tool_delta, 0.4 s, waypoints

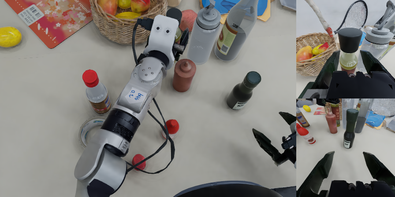R 259 587 178, -45 43 78, 87 0 49, 69. L 62 536 393, 36 23 90, 93 -1 -37, 48. Camera 668, 0 93 38, 100 0 0

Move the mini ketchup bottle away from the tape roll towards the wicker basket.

R500500500500500500501 L506500500500502500501
